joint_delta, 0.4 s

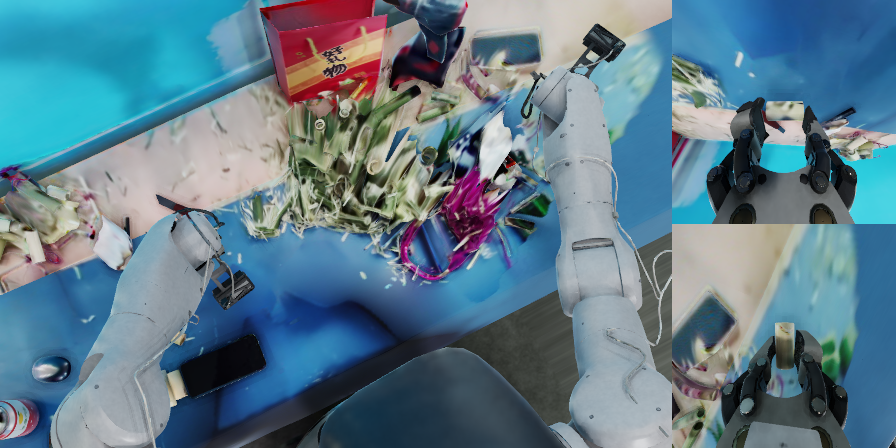R joints -46 -59 96 -45 -64 42 45, 492 -658 53, 24 -56 -80, -92 -40 0, 26. L joints -10 -81 51 -60 110 -33 26, 532 159 53, 18 3 -98, -21 98 0, 48. Camera 210 28 1276, 20 -10 -97, -46 -89 0

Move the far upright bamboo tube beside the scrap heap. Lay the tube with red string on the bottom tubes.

R498493520487468496514486 L490503498491499498501488
